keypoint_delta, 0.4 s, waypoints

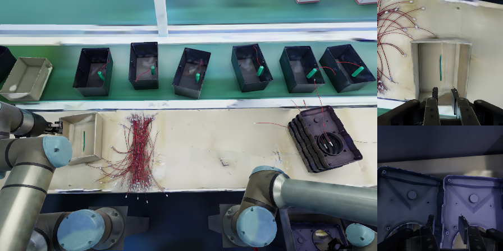R 642 1054 -150, -29 94 -17, -2 17 99, 39. L -484 702 302, -4 97 26, -99 0 -16, 22. Camera 929, 2 90 43, 100 -2 0

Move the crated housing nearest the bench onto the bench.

R500513500500500495500501503 L500500500504500500495500499
